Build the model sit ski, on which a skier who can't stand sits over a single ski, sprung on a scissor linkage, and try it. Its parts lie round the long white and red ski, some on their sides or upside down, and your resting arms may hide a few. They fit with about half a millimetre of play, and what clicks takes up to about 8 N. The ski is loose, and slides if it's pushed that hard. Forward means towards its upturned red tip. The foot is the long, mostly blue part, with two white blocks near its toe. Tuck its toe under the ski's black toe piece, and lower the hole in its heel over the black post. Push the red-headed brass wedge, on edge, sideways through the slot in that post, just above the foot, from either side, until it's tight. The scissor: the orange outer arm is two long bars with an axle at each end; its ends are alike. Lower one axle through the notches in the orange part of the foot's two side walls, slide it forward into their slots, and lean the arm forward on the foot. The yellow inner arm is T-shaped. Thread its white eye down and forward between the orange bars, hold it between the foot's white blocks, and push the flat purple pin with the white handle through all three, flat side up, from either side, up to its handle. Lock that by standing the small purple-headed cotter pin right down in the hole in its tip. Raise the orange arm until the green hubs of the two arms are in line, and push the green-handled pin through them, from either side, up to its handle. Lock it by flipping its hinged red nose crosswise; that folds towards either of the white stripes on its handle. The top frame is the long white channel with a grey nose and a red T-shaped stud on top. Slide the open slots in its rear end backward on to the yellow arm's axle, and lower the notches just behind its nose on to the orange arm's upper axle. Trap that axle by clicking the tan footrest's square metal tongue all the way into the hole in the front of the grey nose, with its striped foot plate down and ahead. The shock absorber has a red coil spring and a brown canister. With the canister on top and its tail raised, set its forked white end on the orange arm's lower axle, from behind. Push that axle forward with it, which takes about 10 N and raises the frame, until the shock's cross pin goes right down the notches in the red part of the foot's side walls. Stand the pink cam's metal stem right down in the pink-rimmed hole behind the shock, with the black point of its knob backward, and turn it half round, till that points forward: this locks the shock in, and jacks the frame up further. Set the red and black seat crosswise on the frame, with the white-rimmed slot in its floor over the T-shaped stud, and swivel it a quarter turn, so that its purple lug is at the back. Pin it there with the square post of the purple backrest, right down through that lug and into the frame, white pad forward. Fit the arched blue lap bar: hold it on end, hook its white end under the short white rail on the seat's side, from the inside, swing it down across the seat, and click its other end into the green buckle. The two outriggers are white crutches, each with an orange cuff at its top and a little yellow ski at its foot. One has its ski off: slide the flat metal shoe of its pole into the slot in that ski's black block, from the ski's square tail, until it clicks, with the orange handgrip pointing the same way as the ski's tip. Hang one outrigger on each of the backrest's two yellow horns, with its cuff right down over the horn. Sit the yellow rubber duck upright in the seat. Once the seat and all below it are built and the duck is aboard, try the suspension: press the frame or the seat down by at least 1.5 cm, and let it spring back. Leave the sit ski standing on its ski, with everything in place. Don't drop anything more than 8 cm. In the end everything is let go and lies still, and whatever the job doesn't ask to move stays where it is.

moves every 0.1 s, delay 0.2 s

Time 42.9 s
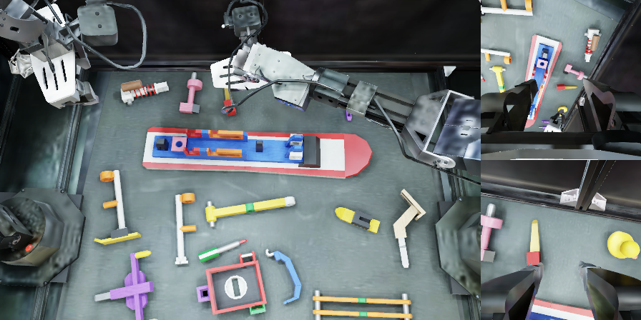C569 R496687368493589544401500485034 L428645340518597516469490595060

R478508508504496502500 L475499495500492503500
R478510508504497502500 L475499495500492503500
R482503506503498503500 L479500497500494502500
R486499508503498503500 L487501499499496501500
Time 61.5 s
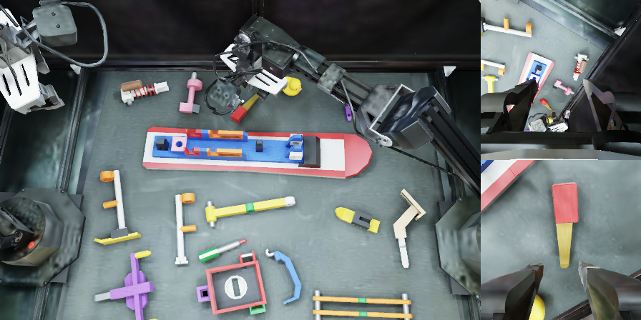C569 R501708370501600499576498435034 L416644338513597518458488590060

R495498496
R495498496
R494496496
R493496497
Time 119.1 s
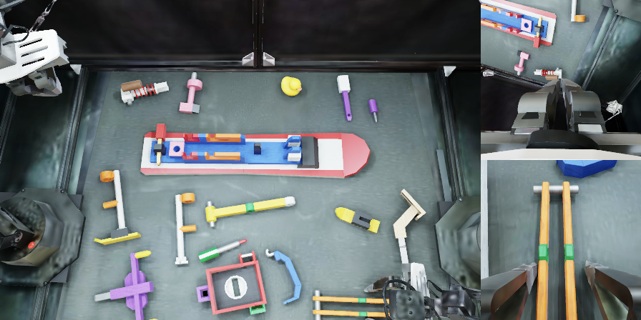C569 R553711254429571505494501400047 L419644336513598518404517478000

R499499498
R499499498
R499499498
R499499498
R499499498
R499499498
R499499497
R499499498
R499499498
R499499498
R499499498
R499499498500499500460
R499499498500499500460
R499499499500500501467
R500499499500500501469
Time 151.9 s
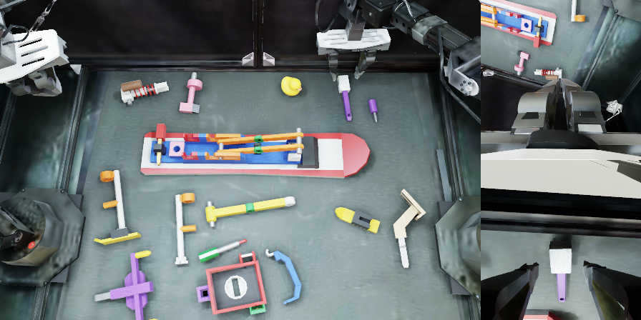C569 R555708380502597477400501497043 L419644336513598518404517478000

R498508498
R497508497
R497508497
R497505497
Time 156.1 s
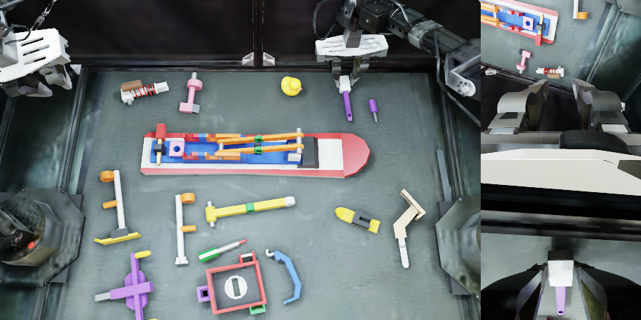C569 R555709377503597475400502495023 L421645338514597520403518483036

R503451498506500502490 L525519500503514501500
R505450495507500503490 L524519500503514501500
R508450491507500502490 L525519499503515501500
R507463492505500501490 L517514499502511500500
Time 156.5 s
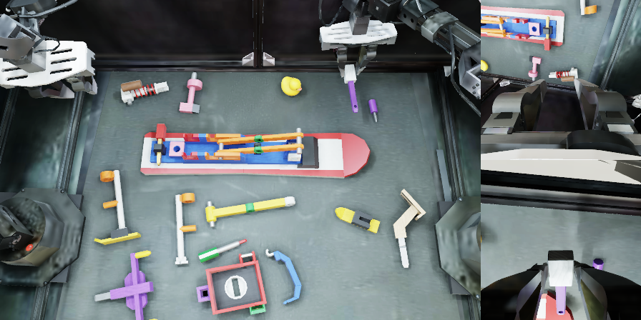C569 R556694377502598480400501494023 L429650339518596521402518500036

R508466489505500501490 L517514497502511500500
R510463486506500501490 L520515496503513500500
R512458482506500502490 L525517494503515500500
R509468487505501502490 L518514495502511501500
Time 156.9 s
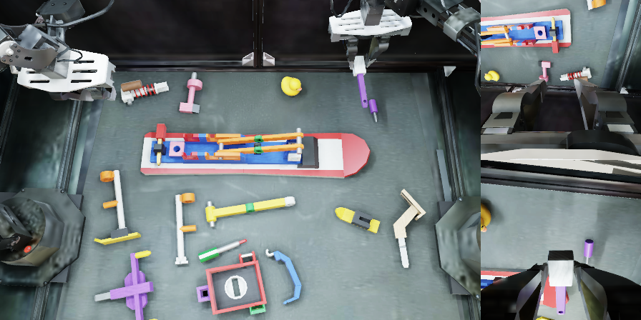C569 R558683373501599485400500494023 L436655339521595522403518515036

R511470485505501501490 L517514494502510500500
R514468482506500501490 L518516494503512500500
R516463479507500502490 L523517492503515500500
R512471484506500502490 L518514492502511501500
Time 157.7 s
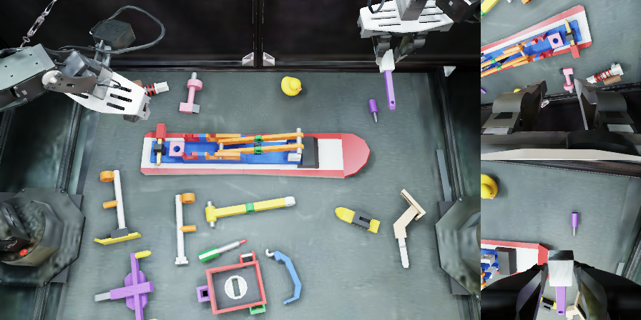C569 R566663361498600497400497493023 L448664335527594521411517542036

R515481480505500501490 L516513489503511500500
R518481476505500501490 L516515488503512500500
R521477472506500502490 L520517485503514499500
R515484479505500501490 L516513487502512500500
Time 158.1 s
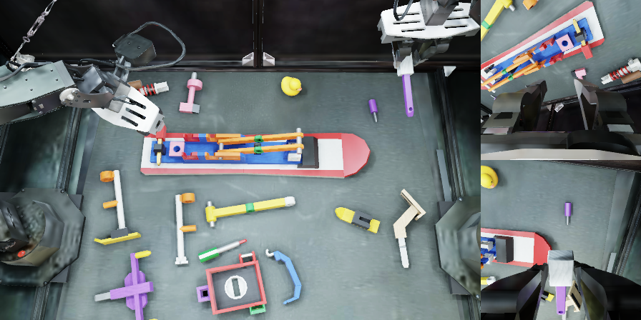C569 R571655354496600504400496492023 L454669332531593521417515554036

R517486478505500501490 L514513487502511500500
R520488475506500501490 L515515484503512499500
R523485470507500502490 L519517481504514499500
R516490478505500501490 L514513485503511500500
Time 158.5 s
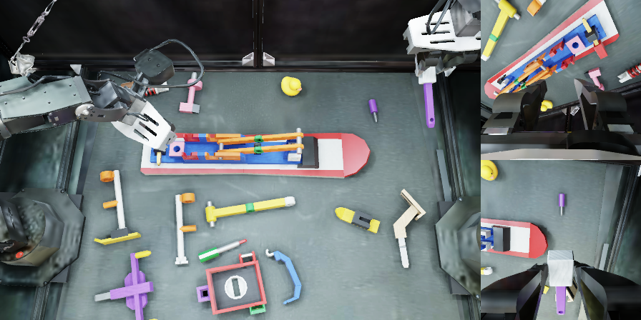C569 R577648345494599511401495492023 L460673328534592520425514565036

R516494479504500500490 L516516481503514499500
R518496477504500500490 L518520477504517499500
R515497482504500500490 L515517479503514499500
R508501491 L516517475504515499500
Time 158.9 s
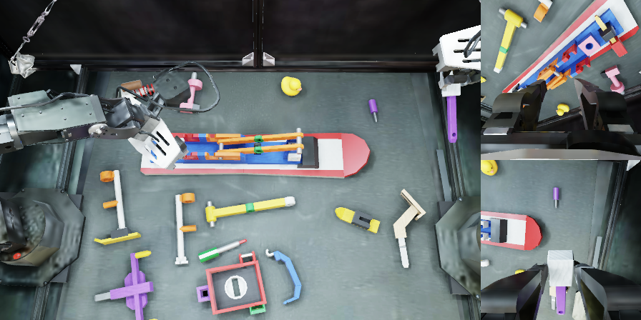C569 R583644336492598518401493491023 L466679323538590518437511577036

R503504498 L517520473505517498500
R501504500 L514517477504515498500
R500504501 L513516474504516498500
R500504502 L512519471504517499500
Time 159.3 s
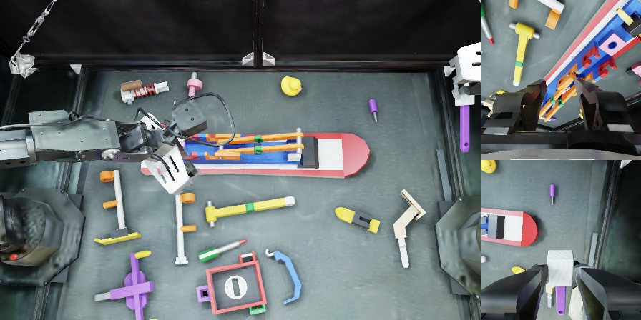C569 R585643334491597521401493491023 L471684315544589515453508588036

R500504502 L510516474503514499500
R500504502 L510517473503514498500
R500504501 L509518476503513498500
R500504502 L509518475503513498500
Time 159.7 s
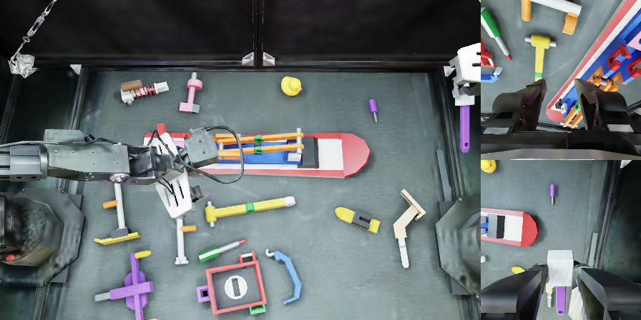C569 R585643334491597521401493490023 L475690307547587512469504595036

R500504501 L506512480502510499500
R500504502 L506512487501506499500
R500504502 L505513492501504499500
R500503501 L505513493501503500500
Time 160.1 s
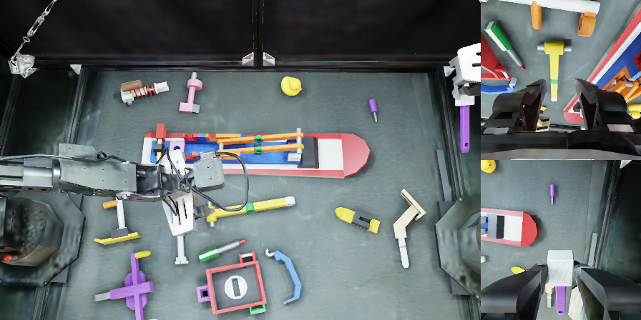C569 R585643334491597521401493491023 L478695301550586508481502598036

R500503501 L504511493501503500500
R500503502 L503507494
R500503501 L504506496
R500504501 L504507497
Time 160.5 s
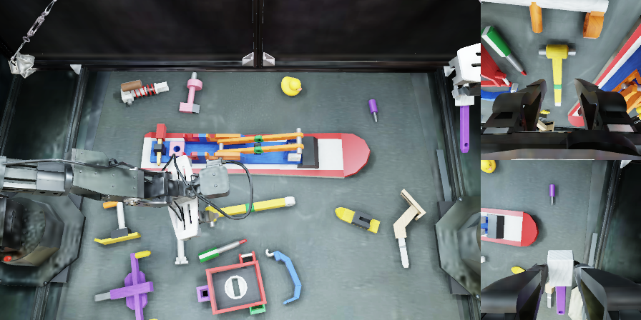C569 R585643334491597521401493490023 L480699300550586508483501599036

R500503502 L504507497
R500503501 L505505497
R500503502 L504501497
R500503502 L502499497
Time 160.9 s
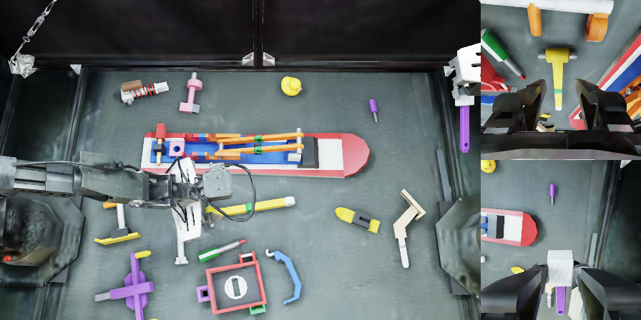C569 R585643334491597521401493490023 L481702300550586508483500599036

R500503502 L502497497
R500503501 L502498496
R500503502 L502497497
R499503501 L502497497
R500503501 L502497496
R500503501 L502497497
R500503502 L502498496
R500503502 L502498496
R500503502 L502497497
R500503501 L502497497
R500503502 L502497497
R500503502 L506505498
R500503502 L510511498
R500503501 L512512499
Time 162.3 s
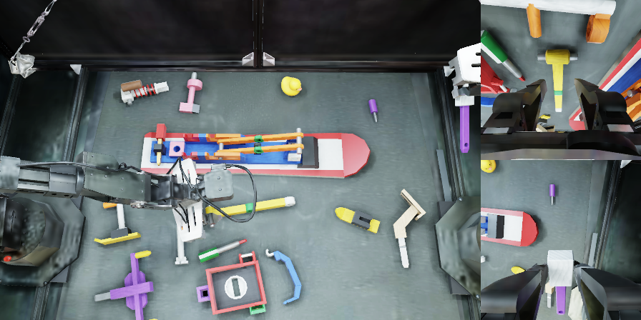C569 R585644334491597521401493490023 L481703300550586508483500599036

R500503502 L511508499
R500503502 L510506499
R500503501 L509504499
R500503501 L508504499
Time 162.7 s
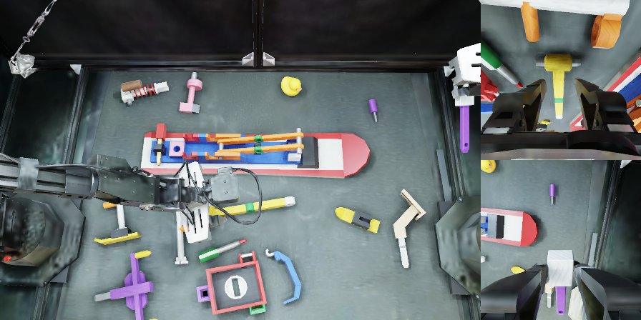C569 R585644334491597521401493490023 L483708300549587508484501599036

R500503502 L508503499
R500503502 L508503499
R500503502 L508502499
R500503502 L507500499
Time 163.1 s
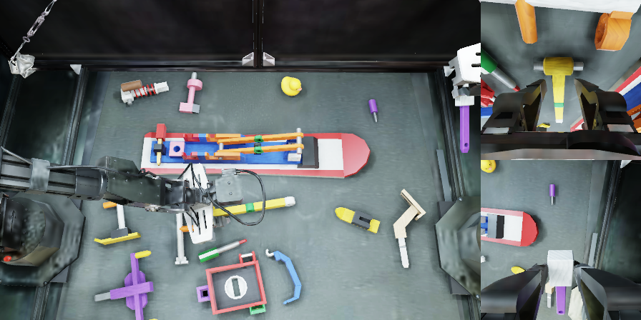C569 R585644334491597521401493490023 L485711300549587508484501599036

R500503502 L506498499
R500503502 L505496499
R500503501 L504496499
R500503502 L503496499
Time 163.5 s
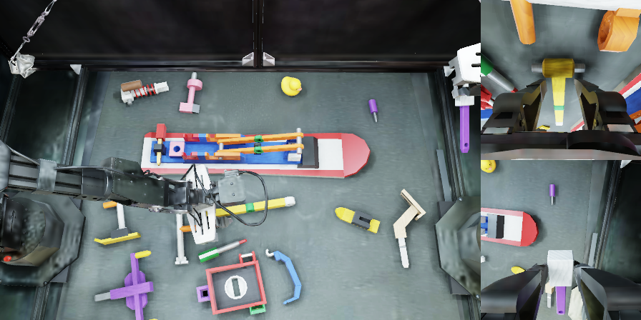C569 R585644334491597521401493490023 L486712301549587508484500599036

R500503502 L504496498
R500503502 L503496498
R500503501 L504496498
R500503501 L503496499
R500503502 L504496499
R500503502 L504496499
R500503502 L503496499
R500503502 L503496498
R500503501 L503496498
R500503502 L503496498
R500503502 L503496499
R500503502 L503496499
R500503502 L503496499
R500503502 L503496499
R500503502 L503496499
R500503502 L503496499
R500503502 L503496499
R500503502 L503496499
R500503502 L503496499
R500503502 L503496499
R500503502 L502496499
R500503502 L502496499
R500503501 L501498499
R500502501 L502497499
R500502501 L502497499500501499463
R500502502 L501498500500501499463
R500502502 L501498501500500499478
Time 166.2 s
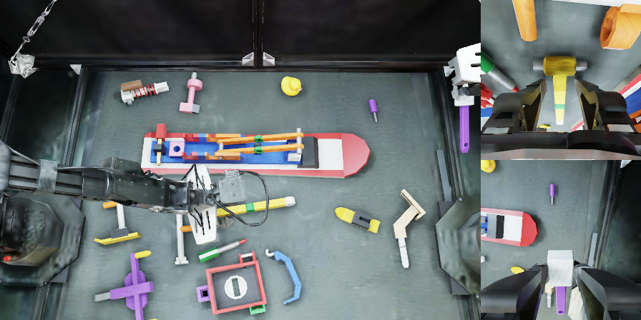C569 R585644334491597521401493490023 L486711300550586507484501599022

R500502501 L501498501500500500486
R500502501 L500498500500500500485
R500502501 L500498500500500500485
R500502501
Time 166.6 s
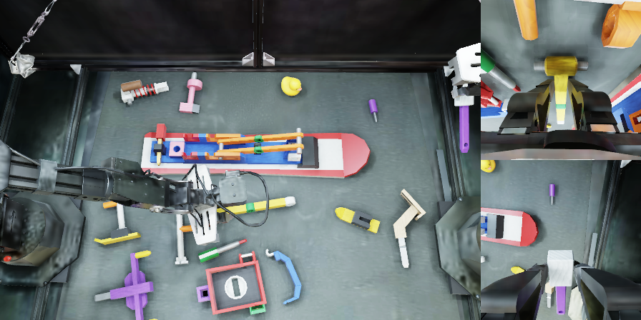C569 R585644334491598520401493490023 L487711300550586507484501599015

R500502501 L500498501
R500502501 L501498501
R500502501 L501498501
R500502501
R500502501 L501497500
R500502501 L500498501
R500502501 L501498500
R500502501
R500502501 L501498500
R500502501
R500502501 L501498501
R500502501
R500502501 L501498500
R500502501
hold
R496504500499494498490 L501495501
R491507499500487496490 L501492500
R487510498500481495490 L501483501
R486511497500479494490 L501474501
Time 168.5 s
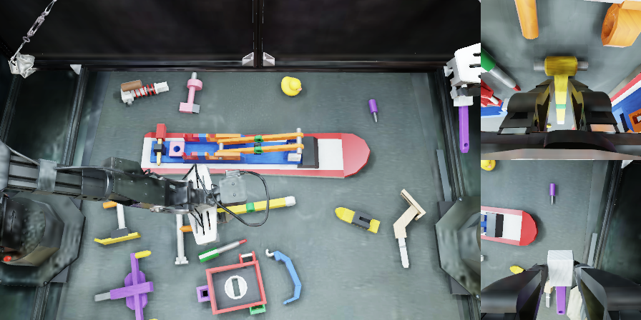C569 R584645334492598520401495484023 L487710300550586507484501599015

R487511498500480494490 L502466505501501501490
R488511497500481494490 L503461510502500504490
R490509498500485496490 L502468511502500504490
R492508498500487496490 L500470518502500507490
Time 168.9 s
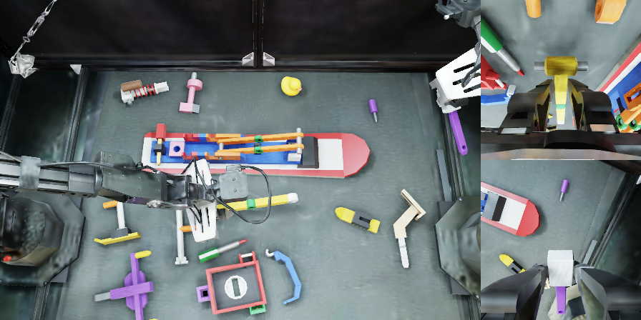C569 R579648333494598518408501460023 L488700300549587507485500599015

R492507498500487496490 L499469525502501510490
R491508497500486496490 L499466530502500512490
R493506498500490497490 L499476523502500508490
R494506498500491497490 L496477523501500509490
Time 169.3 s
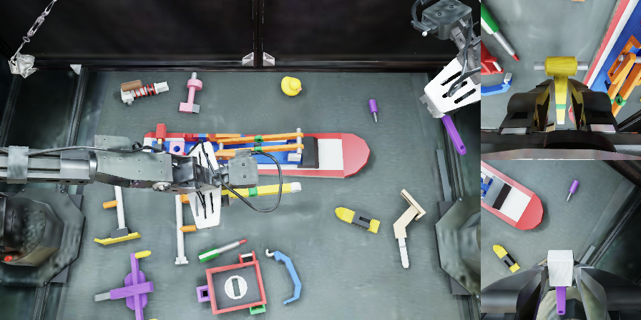C569 R575650332495598518417505445023 L488689307539592509488495599015

R493507498500489497490 L492476525501502512490
R491507496500486496490 L490473531501501514490
R493506497500490497490 L492483524500500511490
R493506497501489497490 L489483524499501511490
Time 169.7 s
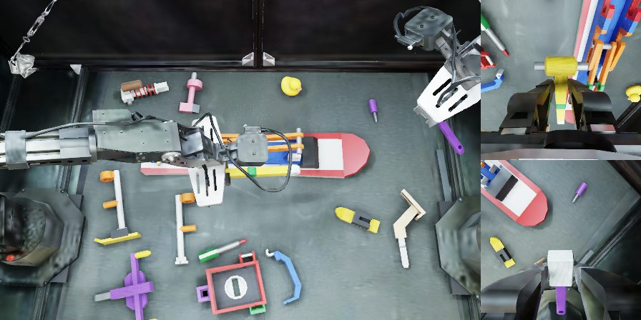C569 R573651331495598518425508434023 L486679314528595510492492599015

R492507497501487497490 L485481525498502514490
R491508496500486496490 L482480529498502515490
R490509495500484496490 L478481530497502516490
R489509494500482495490 L475482529496503517490
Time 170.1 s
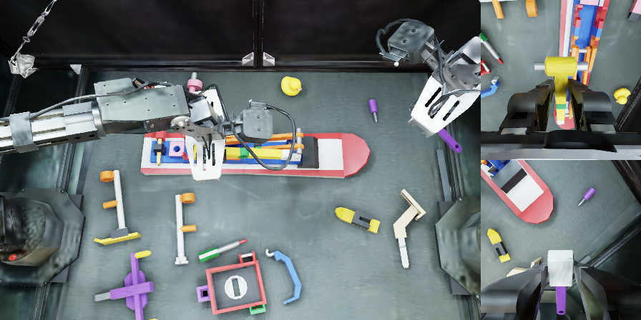C569 R570653330496598518436511424023 L482672322514599508496492600015

R491508495500486496490 L480487523496502514490
R490508494501485496490 L483490520496501512490
R489509493501482495490 L484490518495501512490
R487510491501478495490 L493497514496500510490
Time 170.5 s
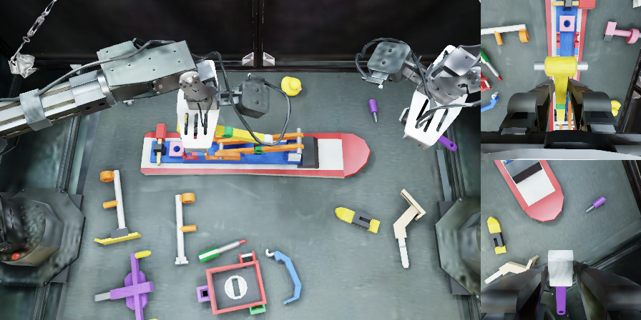C569 R566656328497598518453514413023 L475665329498600504501496600015

R487512491501477494490 L501503510497499507490
R487511491501478494490 L506507505499500505490
R488511490501478494490 L506507503499500503490
R489511489500479494490 L504506501
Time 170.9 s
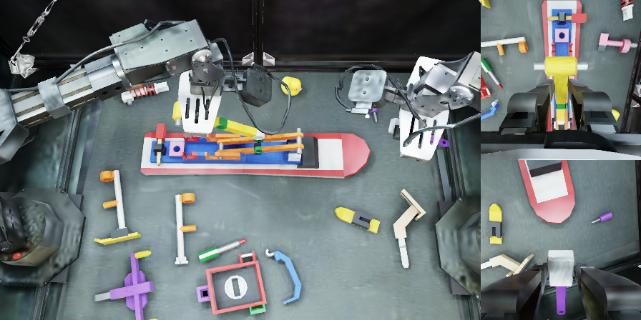C569 R562659325499598519480518404023 L475664333489599501502499600015

R488511489500479495490 L504505500
R488511488501479495490 L502504500
R489511488501478494490 L501503500
R489511488501478494490 L501503500
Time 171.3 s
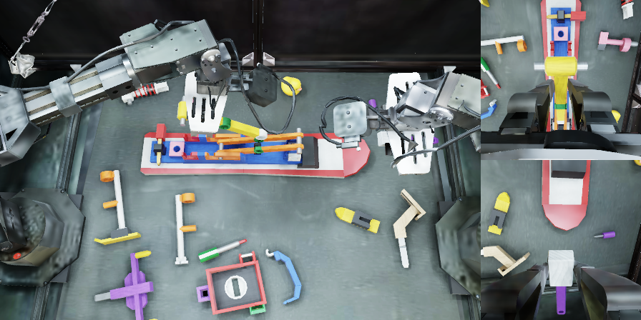C569 R557663321500598519507519402023 L476665333488599501502500600015

R489511488501478494490 L501502500
R490511487501479494490
R490511487501479494490
R490511487500479495490
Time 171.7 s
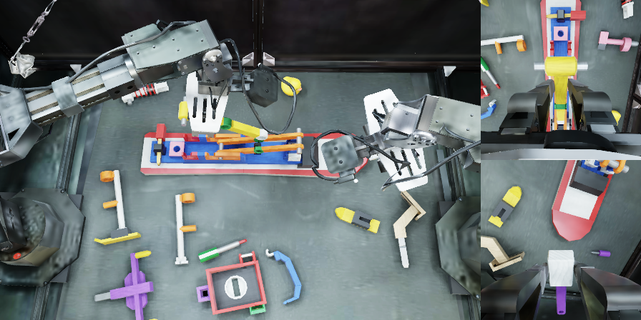C569 R553666316501598521535519408023 L476666333488599501502500600015

R489512487501479495490
R488512487501479494490
R487512487501478494490
R487513487501478494490
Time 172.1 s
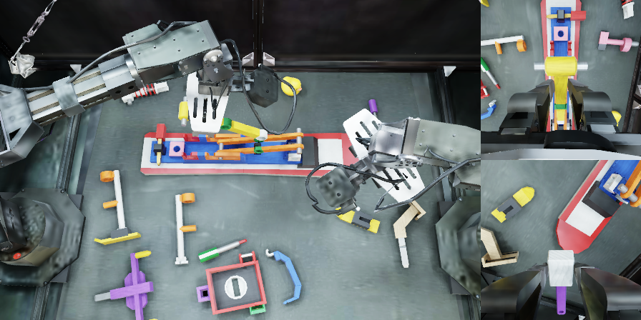C569 R549670312501597522559517421023 L476666333488599500502500600015

R486513487501479495490
R485516487501479494490
R483517487501478494490
R480519487501478495490
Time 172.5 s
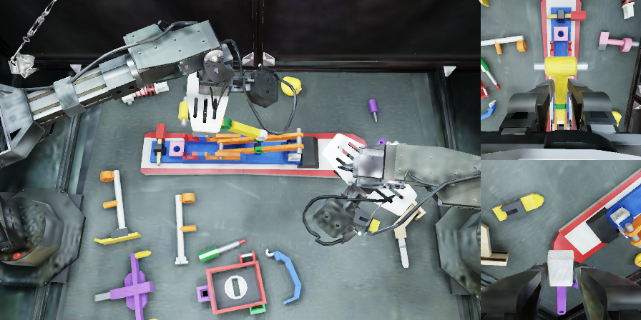C569 R543675307502597524579513440023 L476666333488599500502500600015

R477520486501478495490
R473523487501480495490
R470524488501482496490
R473520491501485498490
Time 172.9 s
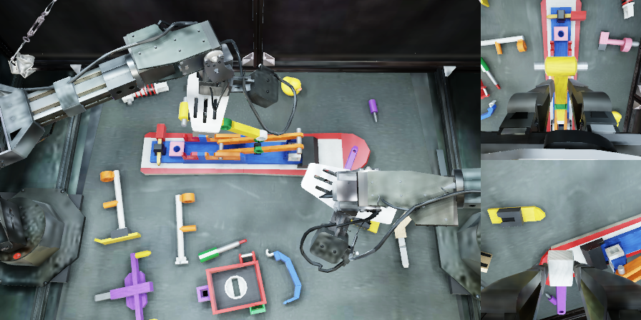C569 R536683302503597525593507464023 L476666333488599500502500600015

R473521492501486498490
R474522492501487498490
R476520493501488498490
R483512495500492499490
